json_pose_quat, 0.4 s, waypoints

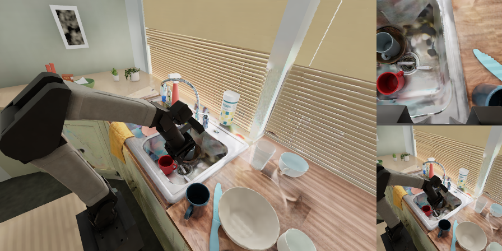R 291 8 138, 45 -8 -89, -14 -99 2, 28. Camera 47 -316 611, 53 60 -59, 77 -64 5
{"arm": {"position": [0.291, 0.008, 0.138], "rotation": [0.025, 0.970, -0.064, 0.232], "gripper": 0.028}}

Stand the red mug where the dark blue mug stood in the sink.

{"arm": {"position": [0.307, 0.149, 0.081], "rotation": [0.013, 0.977, -0.017, 0.211]}}
